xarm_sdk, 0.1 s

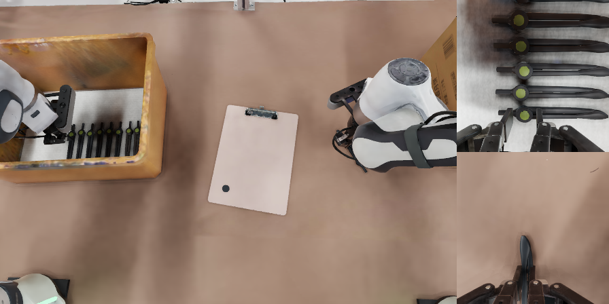R 463 -309 13, -1 -1 -100, 47 -88 0, 12. L 470 521 29, 0 0 -100, -100 -7 0, 33. Camera 134 -24 853, 33 7 -94, 4 -100 -6
right.set_servo_cartesian([463.1, -309.2, 13.0, -180.0, 0.7, 28.2])
right.set_gripper_position(119)
left.set_servo_cartesian([470.1, 520.6, 28.8, 179.9, 0.0, -85.8])
left.set_gripper_position(315)

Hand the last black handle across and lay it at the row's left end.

right.set_servo_cartesian([464.9, -307.7, 36.8, -179.8, 0.1, 28.1])
right.set_gripper_position(2)
left.set_servo_cartesian([470.2, 520.6, 50.3, 179.6, -0.2, -85.8])
